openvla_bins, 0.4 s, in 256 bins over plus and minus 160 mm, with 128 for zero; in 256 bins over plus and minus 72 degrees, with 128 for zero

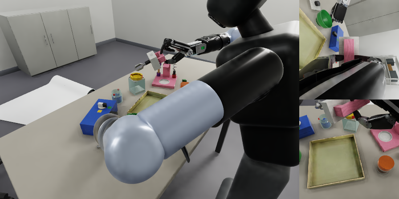R 55 -186 770, -75 57 -34, -38 -79 -48, 21, tips 1 28 142, -8 68 131, -10 40 76, -28 43 76, -45 48 72. L -151 164 629, -38 77 51, -6 -57 82, 13, tips -21 28 137, -11 59 124, 0 49 79, 16 48 69, 34 54 70. Camera 496, 0 -83 -56

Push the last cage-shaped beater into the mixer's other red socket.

128 128 128 128 128 128 0 128 128 128 128 128 128 128 128 128 128 128 128 128 128 128 128 113 117 128 128 128 0 128 128 128 128 128 128 128 128 128 128 128 128 128 128 128
